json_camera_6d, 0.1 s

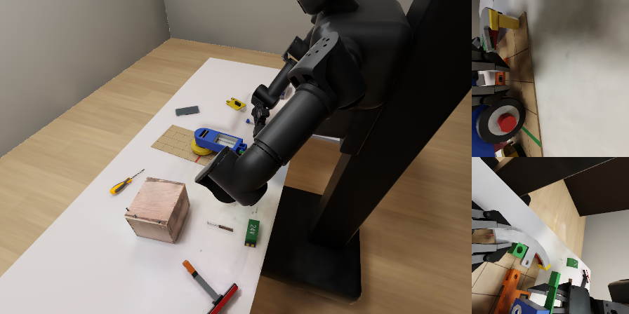R 140 -28 1137, 15 96 -24, -99 13 -9, 22. L 18 36 1077, 18 -2 98, -90 -40 16, 22. Camera 851, 0 -68 -73
{"right": {"position": [0.140, -0.028, 1.137], "rotation": [0.053, -0.249, -0.967, -0.987, 0.131, -0.088], "gripper": 0.022}, "left": {"position": [0.018, 0.036, 1.077], "rotation": [-0.388, 0.917, 0.090, -0.903, -0.398, 0.160], "gripper": 0.022}}

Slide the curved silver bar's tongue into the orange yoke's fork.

{"right": {"position": [0.140, -0.028, 1.136], "rotation": [0.054, -0.249, -0.967, -0.987, 0.131, -0.089], "gripper": 0.000}, "left": {"position": [0.019, 0.035, 1.076], "rotation": [-0.371, 0.925, 0.083, -0.907, -0.381, 0.182], "gripper": 0.000}}
